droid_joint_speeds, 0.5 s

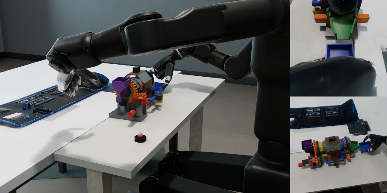R joints -40 -4 -16 22 -67 -4 64, 525 -135 32, -12 64 -76, 99 17 -1, 57, tips -34 78 169, -36 152 179, -33 94 115, -52 95 113, -70 99 108. L joints -64 63 -79 45 -51 -22 -49, 473 333 160, -33 -79 -52, 94 -25 -22, 42, tips 3 86 165, 5 148 178, 14 99 111, 32 102 111, 50 107 111. Camera -226 1169 466, 50 -81 -30, -85 -53 0

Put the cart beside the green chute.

[0.00, 0.00, 0.16, -0.01, 0.05, 0.16, -0.04, 0.86, 0.000, 0.000, 0.000, 0.000, 0.000, 0.000, 0.000, 0.000, 0.000, 0.000, 0.000, 0.000, 0.000, 0.000, 0.000, 0.00, 0.00, 0.00, 0.00, 0.00, 0.00, 0.00, 0.54, 0.000, 0.000, 0.000, 0.000, 0.000, 0.000, 0.000, 0.000, 0.000, 0.000, 0.000, 0.000, 0.000, 0.000, 0.000]
